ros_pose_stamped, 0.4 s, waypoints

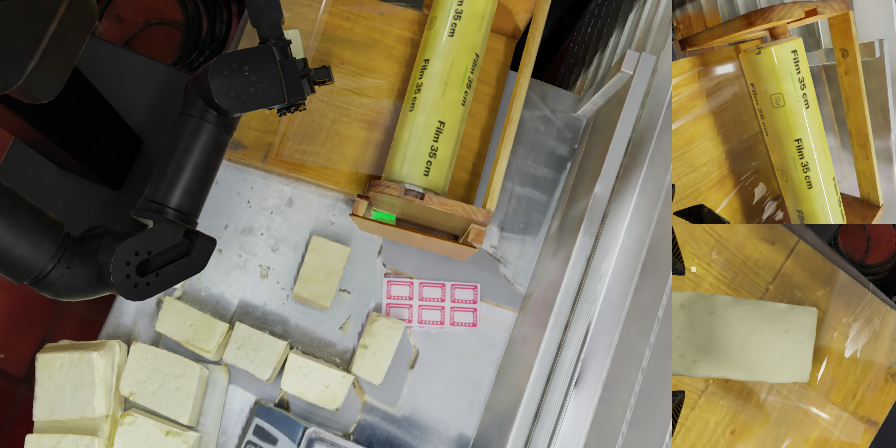R 268 147 72, -11 30 -95, 81 59 9, 80. L 263 331 255, 77 -23 -59, -28 -96 1, 95. Camera 509 -245 1235, -7 17 -98, 92 38 0
right_pose: {position: {x: 0.2677, y: 0.1471, z: 0.0721}, orientation: {x: -0.441, y: -0.883, z: -0.109, w: 0.119}}
right_gripper: {position: 0.0799}
left_pose: {position: {x: 0.2635, y: 0.3314, z: 0.2553}, orientation: {x: 0.884, y: -0.123, z: 0.445, w: 0.069}}
left_gripper: {position: 0.0946}

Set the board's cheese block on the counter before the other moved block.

right_pose: {position: {x: 0.2591, y: 0.1564, z: 0.0715}, orientation: {x: -0.469, y: -0.860, z: -0.122, w: 0.158}}
right_gripper: {position: 0.0798}
